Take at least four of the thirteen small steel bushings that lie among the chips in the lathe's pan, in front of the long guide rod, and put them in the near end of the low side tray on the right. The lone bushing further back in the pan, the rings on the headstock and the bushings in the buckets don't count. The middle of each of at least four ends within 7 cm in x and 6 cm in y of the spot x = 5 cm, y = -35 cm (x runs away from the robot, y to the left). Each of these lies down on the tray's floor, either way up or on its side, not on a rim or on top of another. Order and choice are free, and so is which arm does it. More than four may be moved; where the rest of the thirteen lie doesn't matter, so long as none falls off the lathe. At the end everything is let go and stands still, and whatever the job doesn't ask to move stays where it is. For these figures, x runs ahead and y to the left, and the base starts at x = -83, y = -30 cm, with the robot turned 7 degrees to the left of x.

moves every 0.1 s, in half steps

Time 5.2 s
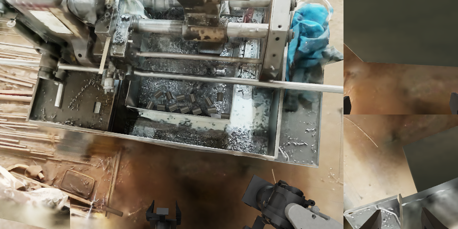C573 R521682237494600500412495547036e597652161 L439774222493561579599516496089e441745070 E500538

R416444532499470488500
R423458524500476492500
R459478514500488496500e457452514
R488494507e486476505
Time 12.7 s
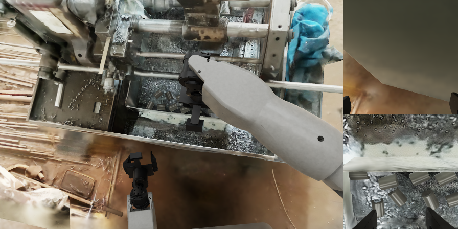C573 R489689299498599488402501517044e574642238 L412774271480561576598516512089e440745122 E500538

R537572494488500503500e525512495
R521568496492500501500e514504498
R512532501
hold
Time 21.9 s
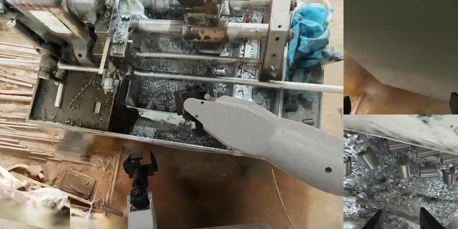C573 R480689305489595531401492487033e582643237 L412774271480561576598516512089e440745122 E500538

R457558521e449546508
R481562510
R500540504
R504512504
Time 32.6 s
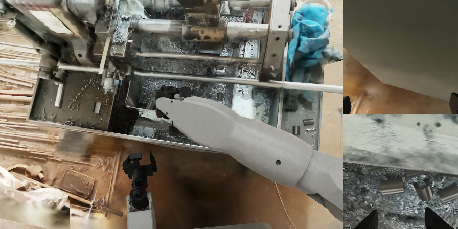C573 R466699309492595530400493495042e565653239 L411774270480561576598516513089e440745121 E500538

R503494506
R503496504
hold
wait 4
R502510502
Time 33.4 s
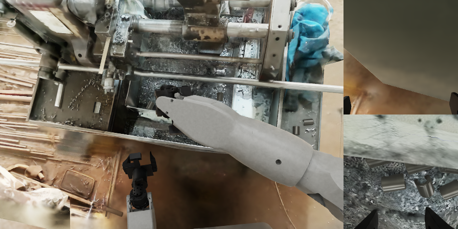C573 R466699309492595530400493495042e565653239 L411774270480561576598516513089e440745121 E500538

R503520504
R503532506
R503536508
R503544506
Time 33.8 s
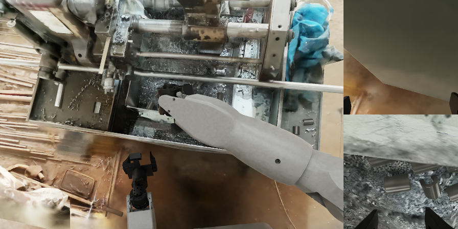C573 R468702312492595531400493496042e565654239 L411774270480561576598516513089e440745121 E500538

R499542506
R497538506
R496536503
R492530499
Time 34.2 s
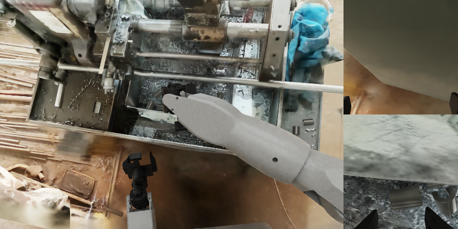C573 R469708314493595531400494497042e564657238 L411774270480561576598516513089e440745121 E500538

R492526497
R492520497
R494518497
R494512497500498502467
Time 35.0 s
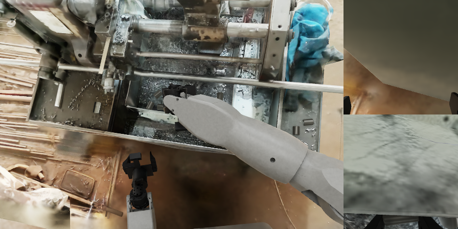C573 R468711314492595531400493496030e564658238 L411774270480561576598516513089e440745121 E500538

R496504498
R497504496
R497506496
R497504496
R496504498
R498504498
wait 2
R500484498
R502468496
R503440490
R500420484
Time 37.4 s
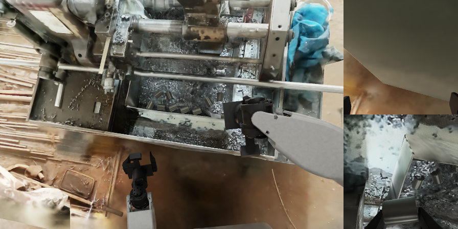C573 R516681290490596526401492493030e614643223 L411774270480561576598516513089e440745121 E500538

R676474443498500498490e640482394
R681480439498498498490e637486383
R684498441e632496373
R686516444e627506364
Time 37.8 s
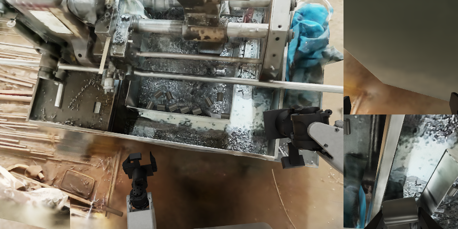C573 R538679283491597524401493491030e632642209 L411774270480561576598516513089e440745121 E500538

R679552451e615520365
R670582456e603530365
R641624465e578542386
R612652471e557546410
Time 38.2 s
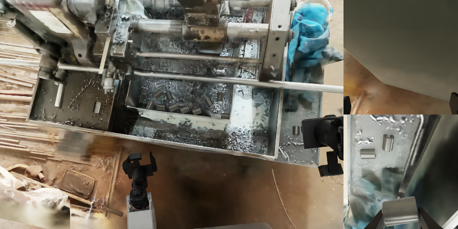C573 R560691279490596526401492491030e645646193 L411774270480561576598516513089e440745121 E500538

R571660476494502497490e531546445
R534646484494500497490
R505610495
R500582502
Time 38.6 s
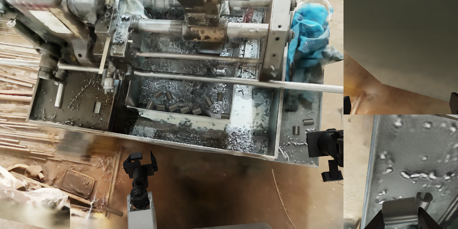C573 R568719275492597523401493492030e649654185 L412774271480561576598516512089e440745122 E500538

R497558506
R500546502
R500526504
R502514504
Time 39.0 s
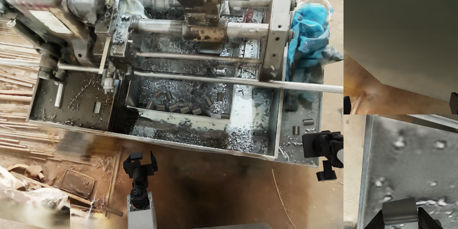C573 R568727275492597523401493492030e648656186 L412774271480561576598516512089e440745122 E500538

R501502506
R501498506
R501496506
R501496506
R500498504
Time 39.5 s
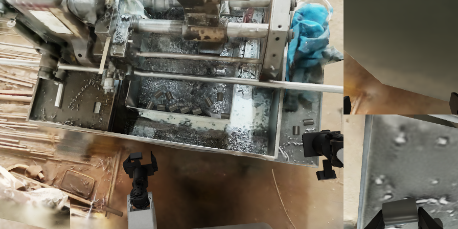C573 R568727275492597523401493492030e648656186 L412774271480561576598516512089e440745122 E500538

hold
hold
hold
hold
R500500500500500500514
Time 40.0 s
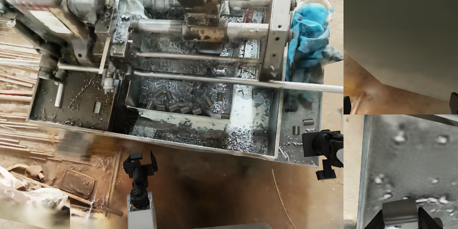C573 R568727275492597523401493492030e648656186 L412774271480561576598516512089e440745122 E500538

R500500500500500500514
R500500500500500500512
hold
hold
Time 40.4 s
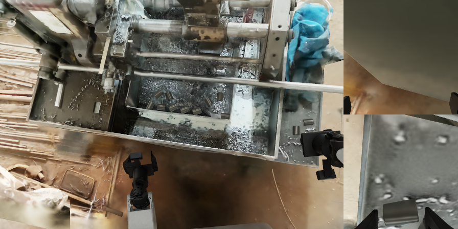C573 R568727275492597523401493492042e648656186 L412774271480561576598516512089e440745122 E500538

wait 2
R500478500
R500458500
R500426502
R498404502
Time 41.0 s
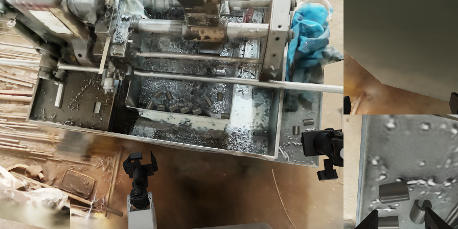C573 R566719275492597523401493492042e648654187 L412774271480561576598516512089e440745122 E500538

R500384502502500500494
R496372504502500500494
R477368507
R461368510
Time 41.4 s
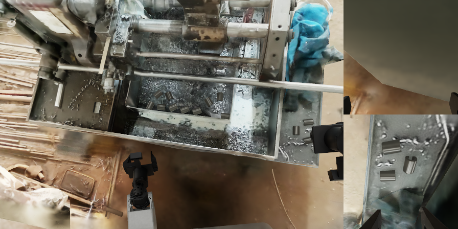C573 R565695276492597523400494494036e647648189 L412774271480561576598516512089e440745122 E500538

R428390516
R397408522
R376440532
R369462537
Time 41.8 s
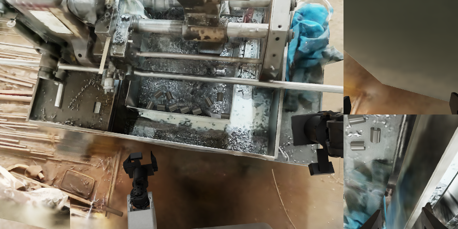C573 R547678281492597525400493493036e637642202 L412774271480561576598516512089e440745122 E500538

R366488541502496500500
R360502544
R356512546504496500500e393496590
R351516549e386498586
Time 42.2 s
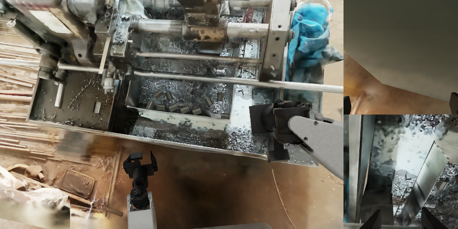C573 R525679288491596526401493492036e621642218 L412774271480561576598516512089e440745122 E500538

R346518547504494500500e378500583
R341516548504494500500e370502578
R336518546504496500500e363504573
R334522545504496500500e354506566
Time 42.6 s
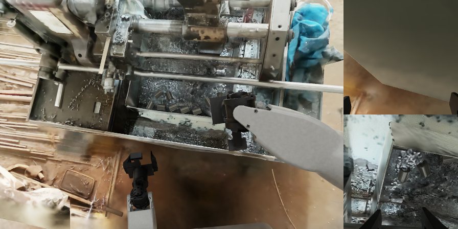C573 R503681296491596528401493490036e602642229 L412774271480561576598516512089e440745122 E500538

R328524547e346510561
R323526548504496500500e337512554
R323534550e328516545
R321540552e319520536
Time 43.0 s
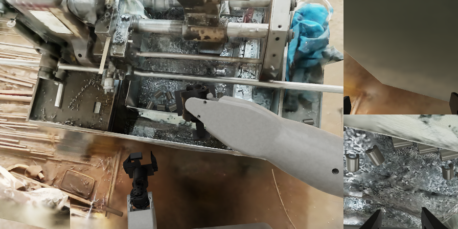C573 R480684304490595530401493489036e581643236 L412774271480561576598516512089e440745122 E500538

R337552554e328526527
R351562553e337530516
R389572542e374534508
R425578526e413536502
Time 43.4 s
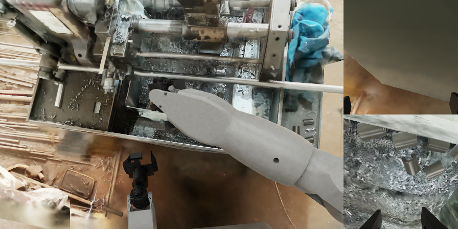C573 R461692312489595531401492489036e561647239 L412774271480561576598516512089e440745122 E500538

R463558508
R490526497
R507504505
R509490509
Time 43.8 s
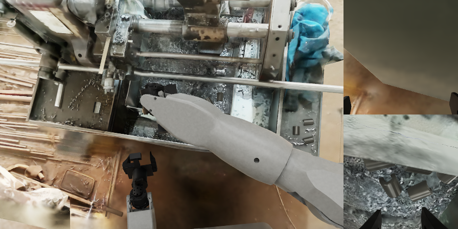C573 R456699311489595529401493487036e555650239 L411774270480561576598516513089e440745121 E500538

R507494505
R506500503
R504504500
hold
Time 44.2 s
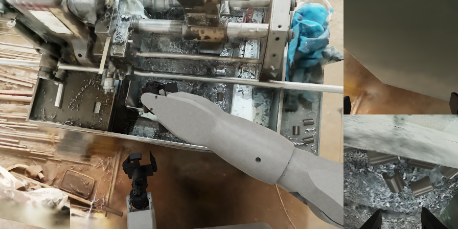C573 R457698311489595529401493487036e555650239 L411774270480561576598516513089e440745121 E500538

hold
R500510500
R500520498
R500530500500498502500
R498540500
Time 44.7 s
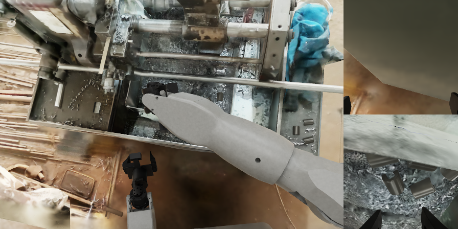C573 R456701312489595530401492487036e556651239 L411774270480561576598516513089e440745121 E500538

R500544502
R499542506
R497536508
R497534506
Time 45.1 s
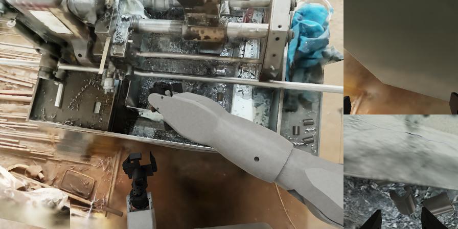C573 R458708314489595530401492488036e556654239 L411774270480561576598516513089e440745121 E500538

R494528501
R492524501
R494518501
R494516499
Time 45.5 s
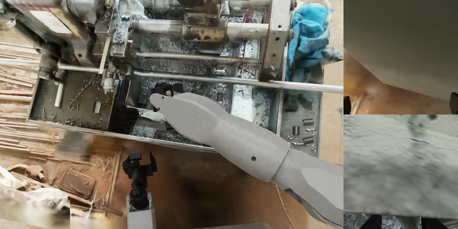C573 R458712315489595530401492487036e555656239 L411774270480561576598516513089e440745121 E500538

R492508497500498500473
R492502497500498500473
R493500495500500500485e494510497
R494500497500500500491e496510498
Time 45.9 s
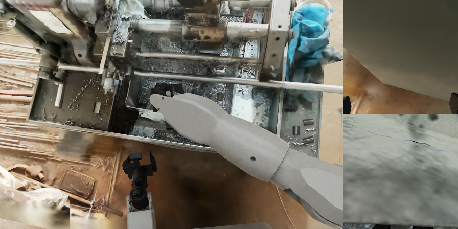C573 R458712315489595530401493487020e554657238 L411774270480561576598516513089e440745121 E500538

R495504495500500500490
R495502495500498500490
R493500495500498500490
R496500498
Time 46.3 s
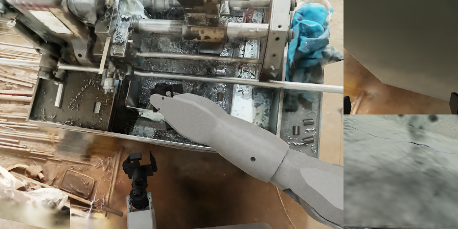C573 R458712315489595530401493487020e554657238 L411774270480561576598516513089e440745121 E500538

R496500498
hold
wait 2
R500484496
R503470494
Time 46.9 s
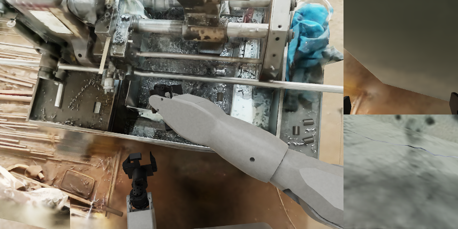C573 R457712314490595530401493486020e554657238 L411774270480561576598516513089e440745121 E500538

R502446486
R500422486
R512396485
R520386480
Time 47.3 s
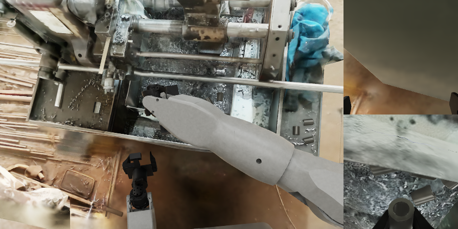C573 R457698309490595529401494485020e558651239 L411774270480561576598516513089e440745121 E500538

R562410467
R600438460
R634466456e645490481
R652482458500506500490e654496472
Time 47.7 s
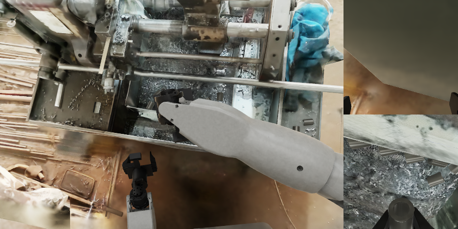C573 R471686302489595530401493484020e574646238 L411774270480561576598516513089e440745121 E500538

R657480454500506502490e656494462
R657476448500506502490e657490452
R666476445500506502490e660488443
R672476442500506500490e661486431
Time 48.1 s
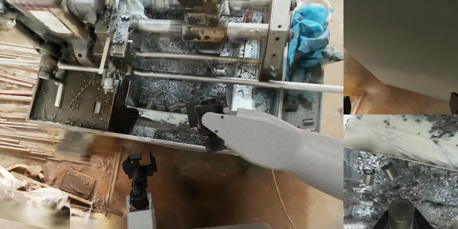C573 R492684294489595530401493486020e596645232 L411774270480561576598516513089e440745121 E500538

R679474439500506500490e665484419
R683472433500506500490e664484407
R686472428500506500490e664486393
R691474422500506500490e663488381
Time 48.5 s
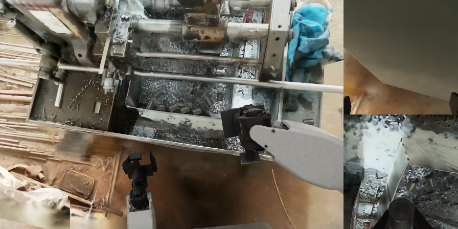C573 R514681287490595530401493488020e616644222 L411774270480561576598516513089e440745121 E500538

R694480414500506500490e663490364
R698486409500506500490e661494350
R704504412e657502335
R710522414e652510321
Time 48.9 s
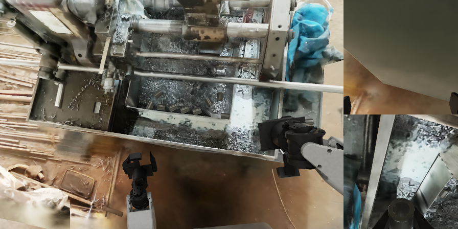C573 R535680278490595530401494489020e633643208 L411774270480561576598516513089e440745121 E500538

R705558424e641522317
R702590431e627528318
R674634440e602538337
R649668449e581542361
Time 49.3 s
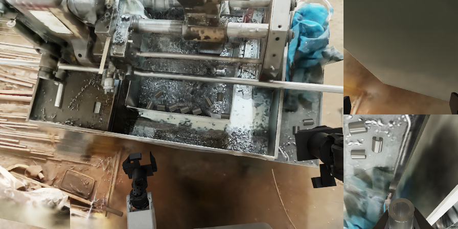C573 R555688273489594533401492489020e646646191 L411774270480561576598516513089e440745121 E500538

R610686457494504499490e555544396
R573686466494504499490e530544435
R537652478e510536471
R511622489
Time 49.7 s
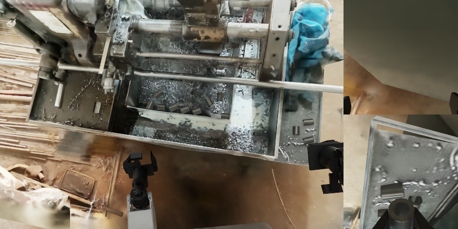C573 R567719267490595530401493491020e652653179 L412774271480561576598516512089e440745122 E500538

R506578497
R498546504
R498524504
R500518502
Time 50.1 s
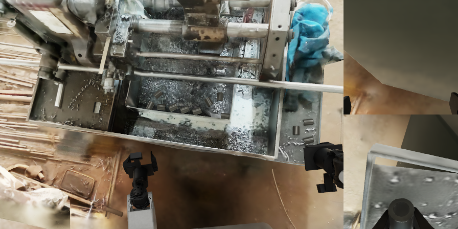C573 R567727268490595530401493491020e652655179 L412774271480561576598516512089e440745122 E500538

R502508502
R502502502
hold
hold
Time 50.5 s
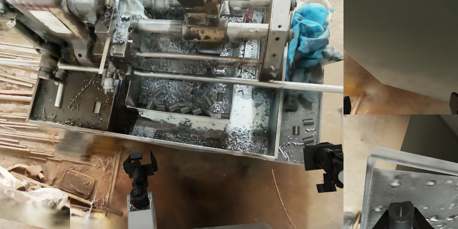C573 R567728268490595530401493491020e652656179 L412774271480561576598516512089e440745122 E500538

R502502502500500500514
R500502502500500500514
R502500502500500500511
hold
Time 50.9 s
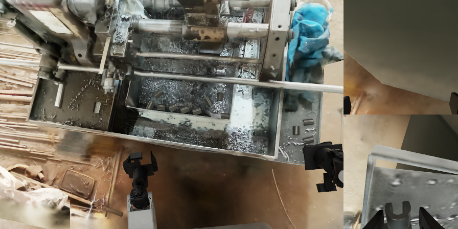C573 R568728268490595531401493491032e652656179 L412774271480561576598516512089e440745122 E500538

hold
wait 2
R500480500
R498460500
R496432502
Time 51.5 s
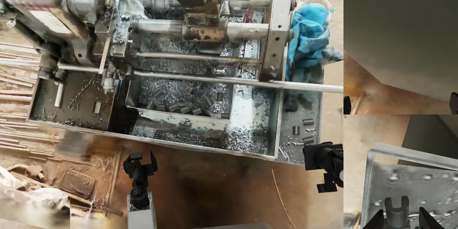C573 R567724268490595529401492491032e652655179 L412774271480561576598516512089e440745122 E500538

R491410505
R493404507
R493406507
R491422507
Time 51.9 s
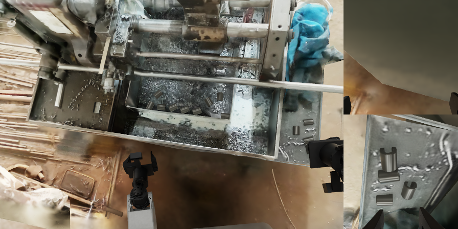C573 R565707269490595530401492492032e652651180 L412774271480561576598516512089e440745122 E500538

R489438505
R494466501
R496490498
R498500496
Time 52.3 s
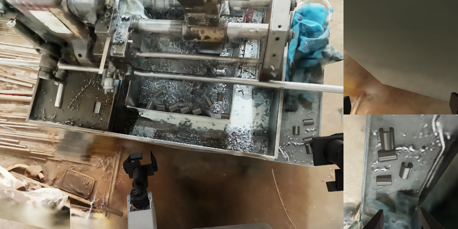C573 R565700270490594531401492492032e652649181 L412774271480561576598516512089e440745122 E500538

R498502496
R498502496
R498502496
R498502496
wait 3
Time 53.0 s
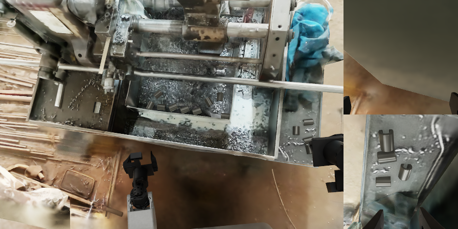C573 R565700270490595531401492491032e652649181 L412774271480561576598516512089e440745122 E500538

hold
hold
hold
hold
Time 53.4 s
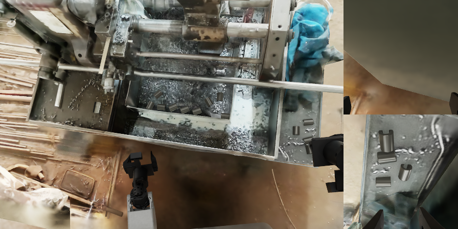C573 R565700270490595531401492491032e652649181 L412774271480561576598516512089e440745122 E500538

hold
hold
hold
hold
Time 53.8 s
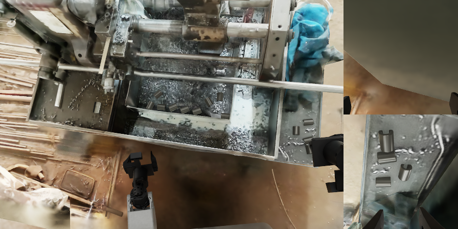C573 R565700270490595531401492491032e652649181 L412774271480561576598516512089e440745122 E500538

hold
hold
hold
